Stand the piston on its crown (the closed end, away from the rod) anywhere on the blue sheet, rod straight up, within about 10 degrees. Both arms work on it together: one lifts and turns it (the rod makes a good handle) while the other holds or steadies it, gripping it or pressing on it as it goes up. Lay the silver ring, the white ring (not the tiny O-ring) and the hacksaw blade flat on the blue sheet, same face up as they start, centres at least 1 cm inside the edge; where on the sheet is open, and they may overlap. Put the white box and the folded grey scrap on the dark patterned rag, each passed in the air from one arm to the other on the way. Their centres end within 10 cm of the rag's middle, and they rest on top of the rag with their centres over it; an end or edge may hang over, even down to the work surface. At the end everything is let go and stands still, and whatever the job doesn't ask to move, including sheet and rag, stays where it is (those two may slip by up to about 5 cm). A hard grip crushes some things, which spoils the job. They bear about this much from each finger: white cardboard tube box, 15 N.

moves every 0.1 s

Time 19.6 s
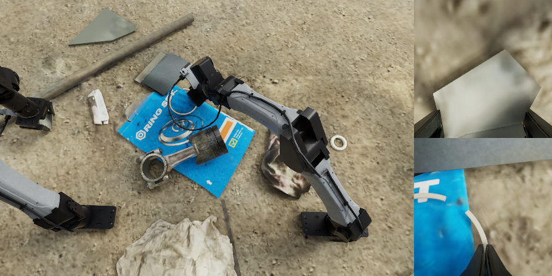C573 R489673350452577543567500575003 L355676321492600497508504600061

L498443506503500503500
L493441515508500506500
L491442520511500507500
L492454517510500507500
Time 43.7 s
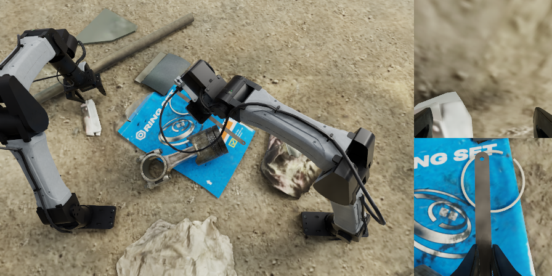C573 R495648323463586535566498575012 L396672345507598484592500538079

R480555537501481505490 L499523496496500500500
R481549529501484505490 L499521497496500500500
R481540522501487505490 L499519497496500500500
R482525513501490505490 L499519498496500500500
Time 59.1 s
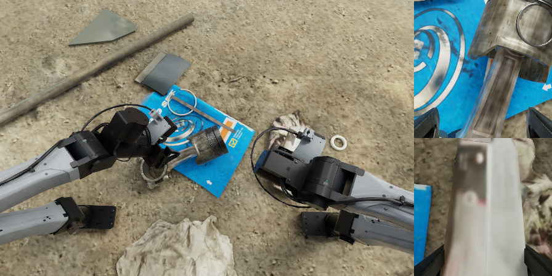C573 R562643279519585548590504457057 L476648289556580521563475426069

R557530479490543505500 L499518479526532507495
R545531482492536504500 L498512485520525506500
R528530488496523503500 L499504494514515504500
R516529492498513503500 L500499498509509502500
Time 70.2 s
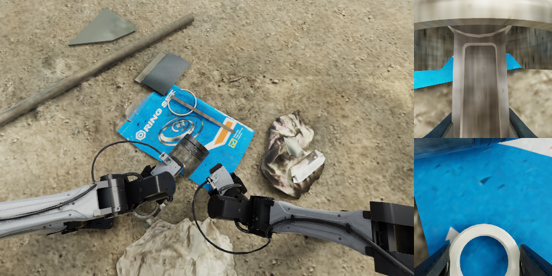C573 R512673265462577552579498561054 L473664268529589534576501435034

R492496497500498503490 L496481503505499496490
R493494497500498503490 L496481502505499496490
R494495497 L496481502505499496490
R494495497 L496481503505499496490
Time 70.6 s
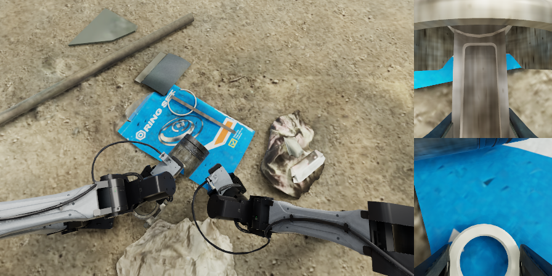C573 R511673265461576551578498562054 L473664268529589534576501435034

R495495497 L496481503505499496490
R496495498 L496481503505499496490
R496495499 L496481503505499496490
R497496499 L496481503505499496490
R497496500 L496481503505499496490
R498496500 L496481503505499496490
R498496500 L496481503505499496490
R498496500 L496481503505499496490
R498496500 L496481503505499496490
R498496500 L496481503505499496490
R498497500 L496481503505499496490
R498497500 L496481503505499496490
R498497500 L496481502505499496490
R499497500 L496481503505499496490
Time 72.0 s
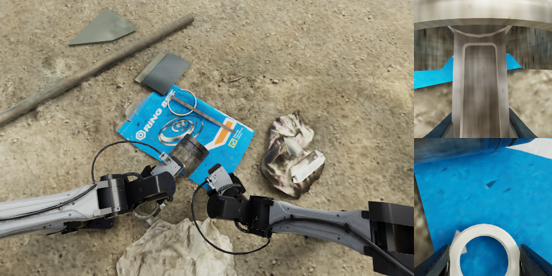C573 R511673265460576551578499562054 L473664268529589534576501435034

R499498500 L496481503505499496490
L496481503505499496490
L496481503505499496490
L496481503505499496490
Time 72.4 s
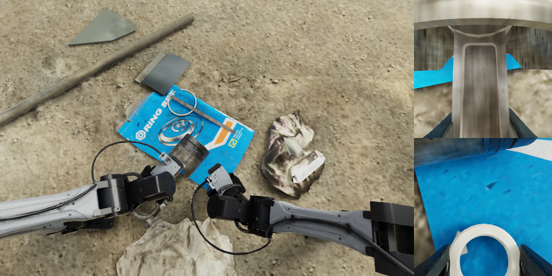C573 R510673265460576551578500562054 L473664268529589534576501435034

R499500500500501500519 L496481503505499496490
R499500500500501500519 L496481503505499496490
R499500500500500500513 L496481502505499496490
L496481503505499496490
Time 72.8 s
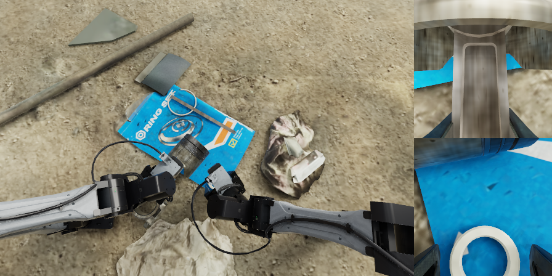C573 R510672265460576551578500562072 L473664268529589534576501435034

L496481503505499496490
L496481503505499496490
L496481503505499496490
L496481503505499496490
R502495499 L496481503505499496490
R503490497 L496481503505499496490
R504474497500499501500 L496481503505499496490
R501459498500497503500 L496481503505499496490
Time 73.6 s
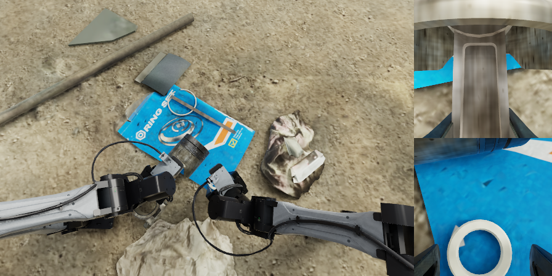C573 R512669265461577551578498562072 L473664268529589534576501435034

R494445509500492508500 L496481503505499496490
R488440519501486511500 L496481502505499496490
R486442532505478512507 L496481503505499496490
R484445540509473513507 L496481503505499496490
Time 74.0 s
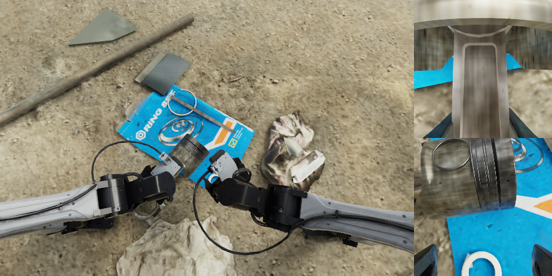C573 R509651270447570548572507568076 L473664268529589534576501435034

R481452542517467513507 L496481503505499496490
R479458540523464514500 L496481503505499496490
R480472536531464512500 L496481503505499496490
R482488532535465509500 L496481503505499496490
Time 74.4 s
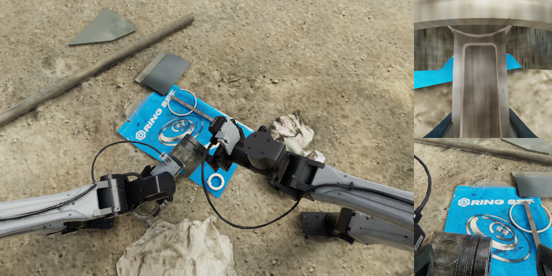C573 R500626292418534546549500587082 L473664268529589534576501435034

R483519525534471501500 L496481503505499496490
R482540521531476497500 L496481503505499496490
R480550513522482494500 L496481503505499496490
R479554510513487493500 L496481502505499496490
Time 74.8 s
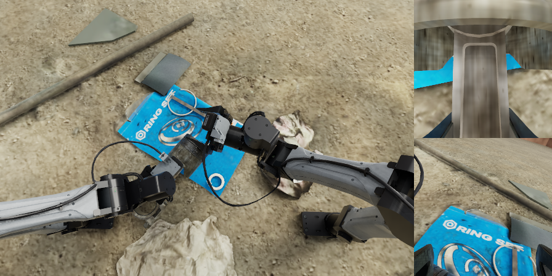C573 R493633301409518537531473591082 L473664268529589534576501435034

R484547505506492494500 L496481503505499496490
R491538504503495495500 L496481503505499496490
R500536501500497495500 L496481503505499496490
R504535500499498495500 L496481503505499496490
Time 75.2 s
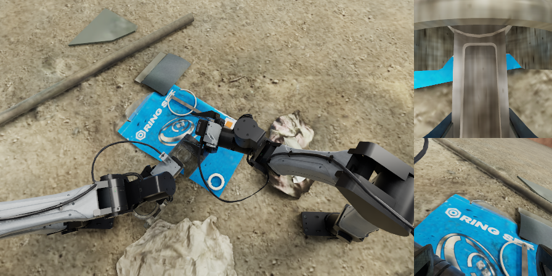C573 R489642302408519533526468591082 L473664268529589534576500435034

R508532501497498495500 L502472506503498496490
R513536502494499494500 L508462510502498496490
R516536504493499494500 L518451515501498495490
R519532505492499495500 L527442521502498492490
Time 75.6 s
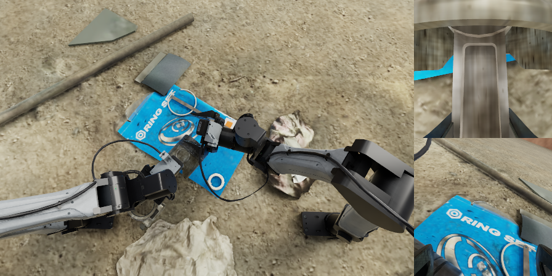C573 R490643302407518532525469592082 L472662267523593529576502435034

R520532507492500495500 L534439521500498491490
R519532507491500495500 L537436521498497489490
R518532507491500495500 L537440518495493489490
R516532506491499495500 L537444515492491489490
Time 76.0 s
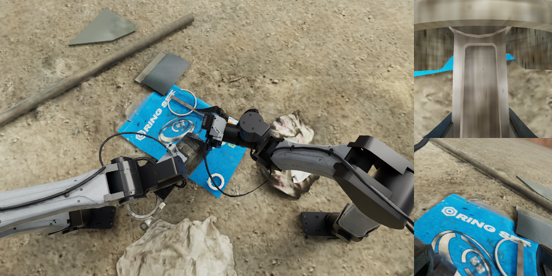C573 R492643305407518532526472592082 L474658268514597520577501437034

R514532506491499495500 L537448512489487488490
R511532505490498495500 L536452510486484488490
R509532505490497495500 L536456509483480488490
R506532505490496495500 L535459508481476488490
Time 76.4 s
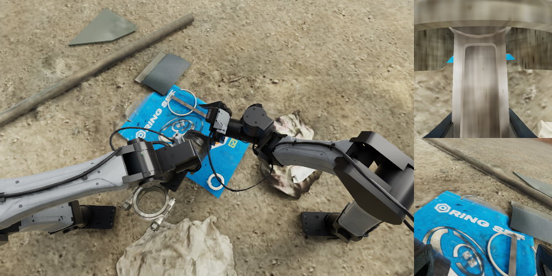C573 R495644310407518533528475593082 L479653269507600506585497447034

R504532504490496495500 L533464510479472488490
R502533503490495496500 L531467510478469489490
R501533502490495496500 L528471513477467489490
R500534501489494496500 L525475516477465489490
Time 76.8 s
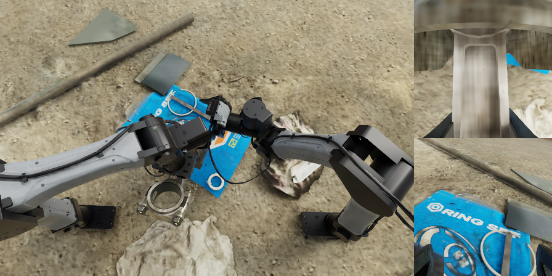C573 R495645315407519533529478593082 L485648271509599488596488473034

R499535501489494496500 L521478519477463489490
R497536501489494496500 L517481522477462490490
R496537499490494496500 L513482525477462490490
R496538498490494496500 L510482527477462490490
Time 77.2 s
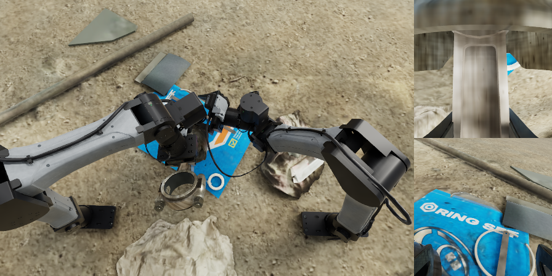C573 R494647320407520532528482594082 L491643276526592471596477513034

R495538496490494496500 L506484529477462490490
R494539495489494495500 L503486529477463490490
R493539493489494495500 L498488529477465490490
R493539491489494496500 L494490529478468491490
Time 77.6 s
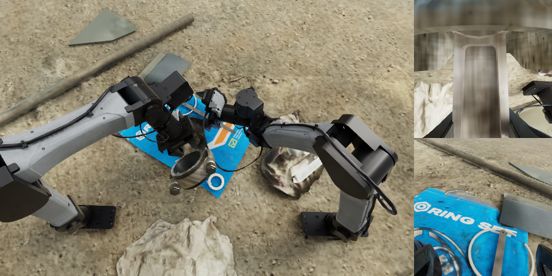C573 R492649324408521532530485594082 L493639284547581464583474550034

R493538489489493496500 L489493527479475491490
R493538488488493496500 L486495524480480492490
R493537486488492496500 L485497522481484493490
R493536485488492496500 L485499522481486494490
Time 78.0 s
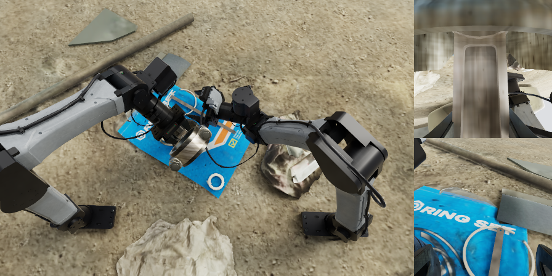C573 R490652327408522533531488594082 L491637292561568461569478569034

R493535484488492496500 L486500522482487494490
R493533483489492496500 L486502521482489495490
R493531483489492497500 L487503519483490497490
R492529483489492497500 L489504519485492497490
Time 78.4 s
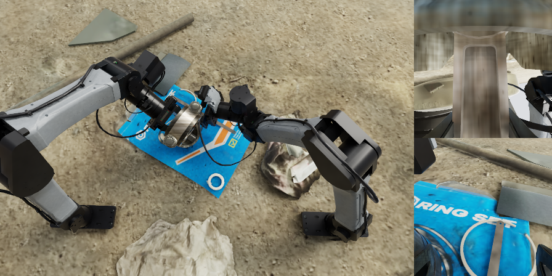C573 R490656329409526533532493594082 L488637299571556457559487580034

R492526483489491498500 L490505517487493498490
R491524482490491498500 L490506516487494499490
R491522482491491498500 L491506515488495499490
R491521481491490498500 L492507514489496500490
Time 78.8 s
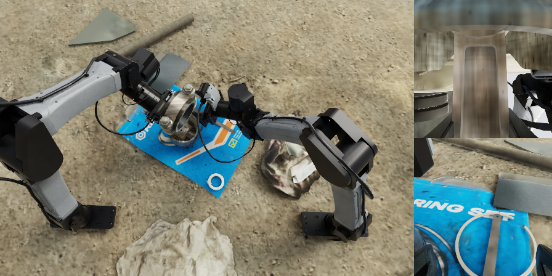C573 R490658330410529533534498594082 L486638304576547455553496585034

R490518479493489498500 L494506508493498501490
R490516477494489499500 L496505504497500501490
R490515477495489500500 L498503501
R491514477495490500500 L498504501
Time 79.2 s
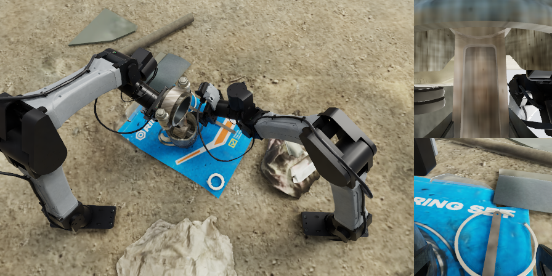C573 R490659331410530533534500594082 L485638306577544454551500586034

R491514477496490500500 L498504501
R491514478496490500500 L498504501
R491514478496490500500 L498504501
R491514478496490500500 L498504501
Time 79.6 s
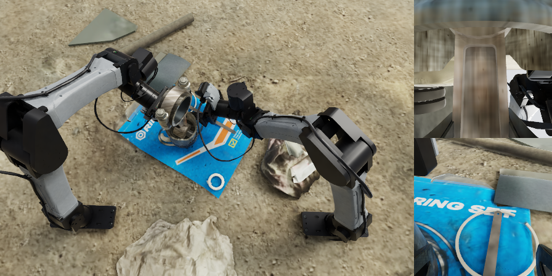C573 R490659331410530532534500594082 L485638306577544453552500585034

R491514478496490500500 L499503501
R491514478497490499500 L499503500
R493513481497491499500 L499503500
R494512484497492499500 L499503500
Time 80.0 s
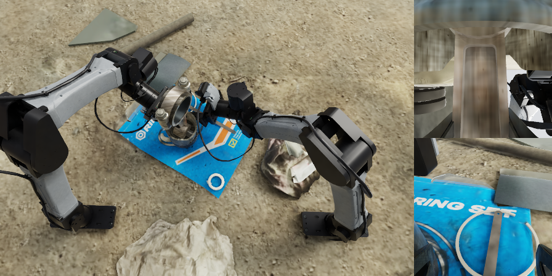C573 R490659331410530532534501594082 L485638306577544453552500585034

R499511492498494499500 L499503500500499502533
R503510500498496499500 L499503500500499502533
R512503505499498499500 L500500499498499500521
R521497510499500498500 L502496498498500498500
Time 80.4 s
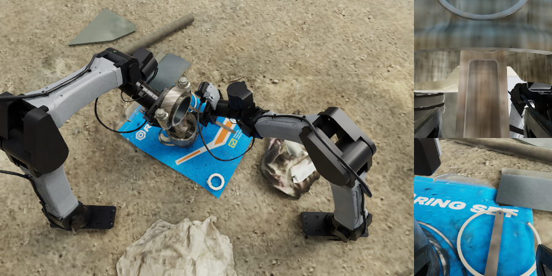C573 R490659331410531531533502595082 L484641306574549454552502585065

R534482508 L498494501498498497500
R546464508 L494492504499497496500
R553446506504501502500 L485489508499495497500
R553440502505500503500 L475486514499492497500
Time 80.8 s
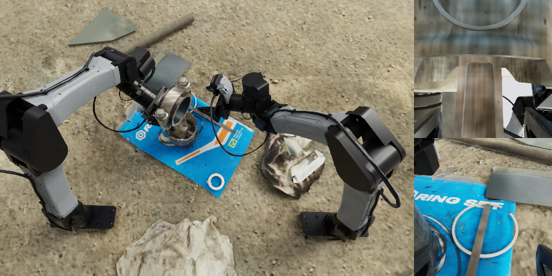C573 R502650332411533530533503594082 L481641309576548456549503587065

R543457497503500501500 L465482519500491497500
R534473496 L460479520501491496500
R521490496 L466478518504494495500
R515499497 L475478517507496495500
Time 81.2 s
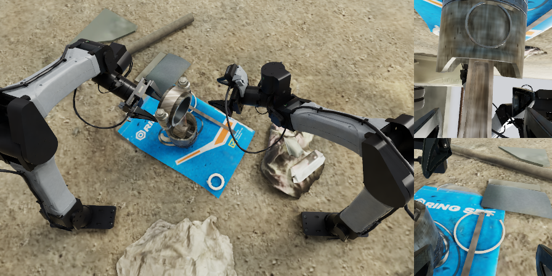C573 R509640331410531531533502595082 L468638315580547462539508592065

R512502499 L489482510507499495500
R512501500 L497487504506500496500
R512501500 L500489500504501496500
R512501501 L500490500503501497500
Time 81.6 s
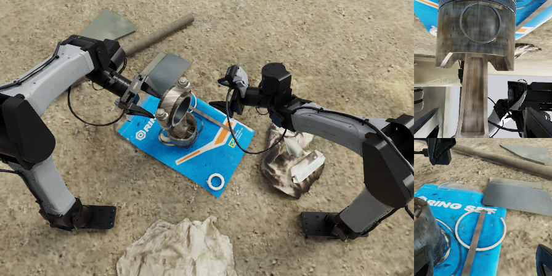C573 R510641331410532530532502595082 L467637317581547464538505592065

R510499501 L500490500503501497500
R506497501 L500490501503500497500
R502498500 L500491500503500497500
L500492500502500497500
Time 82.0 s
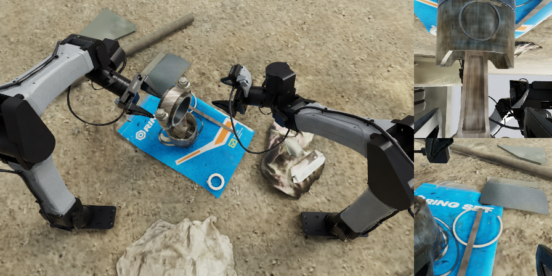C573 R512640331410532531533501594082 L466637317581547464539503592065

L500492500
L501493500
L501494500
L500495500
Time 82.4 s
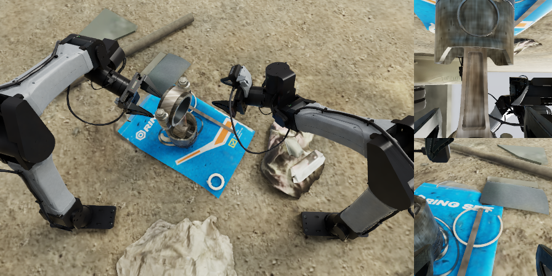C573 R512641331410532531533501594082 L467636317582546464539502592065

L500496500
L500496500
L500497500
hold
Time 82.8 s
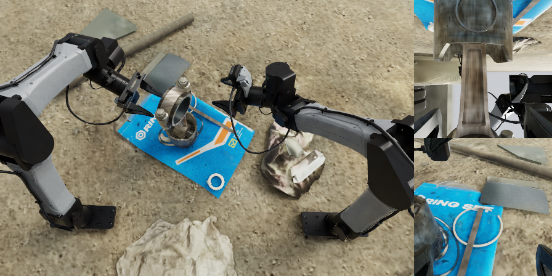C573 R512641331410532531533501594082 L467635317582546465539501592065

hold
hold
hold
hold
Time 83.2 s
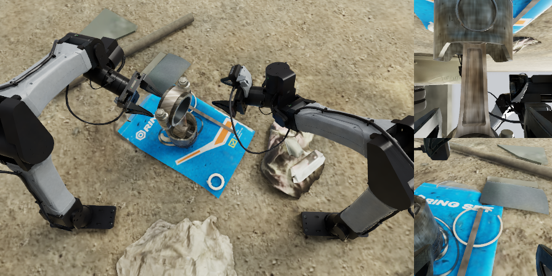C573 R512641331410532531533501594082 L467634317582546465539501592065

hold
hold
hold
hold
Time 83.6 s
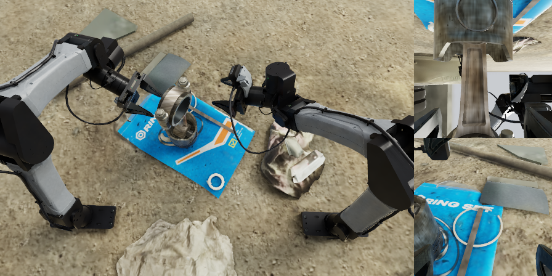C573 R512641331410532531533501594082 L467634317582546465539501592065

hold
hold
hold
hold
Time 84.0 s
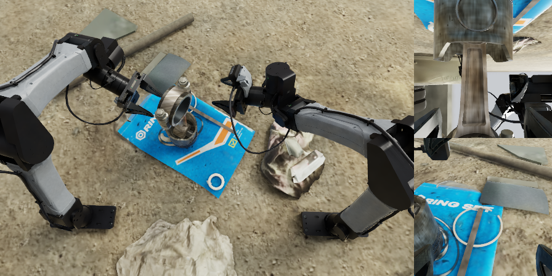C573 R512641331410532531533501594082 L467634317582546465539501592065

done
